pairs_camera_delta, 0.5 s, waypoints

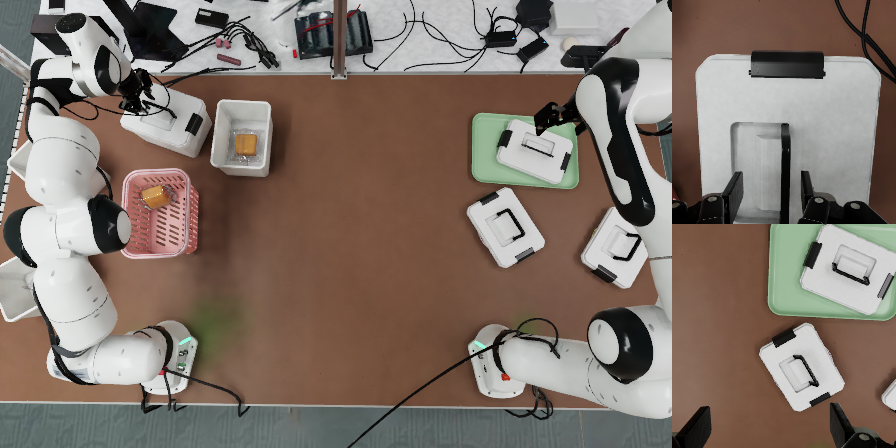R 514 -213 884, 1 27 96, 100 1 -1, 89. L -594 -378 1196, 0 21 98, 33 -92 20, 48. Camera 1302, 0 -19 -98

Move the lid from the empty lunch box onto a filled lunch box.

R: grip=+1 | L: position x=+2 y=-5 z=+24 rotation rx=+0.8 ry=-0.2 rz=+1.1
